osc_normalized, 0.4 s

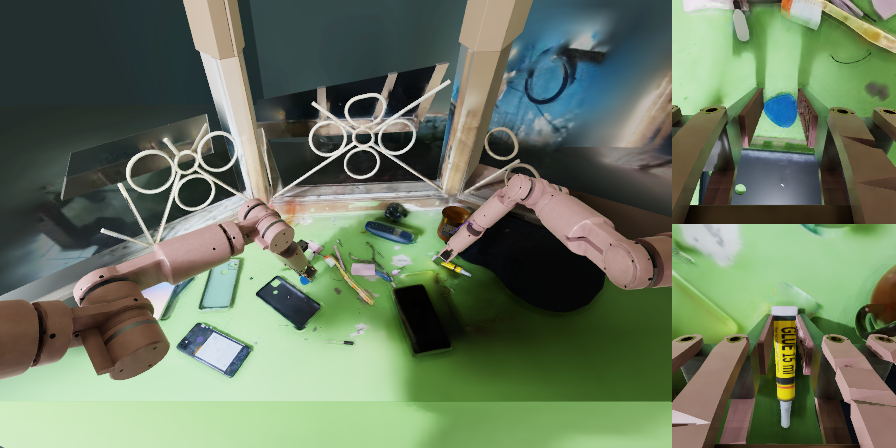R 691 -296 20, 28 21 -94, 77 -63 9, 20. L 630 87 17, 32 -22 -92, -56 -83 0, 31. Base. Camera 59 1 700, 75 0 -66, 1 -100 0

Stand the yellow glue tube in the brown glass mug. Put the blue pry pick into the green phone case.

[-0.019, 0.006, 0.051, 0.002, 0.001, 0.005, 1.00, -0.015, 0.000, 0.013, 0.003, 0.005, -0.002, 0.34, 0.000, 0.000, 0.000]
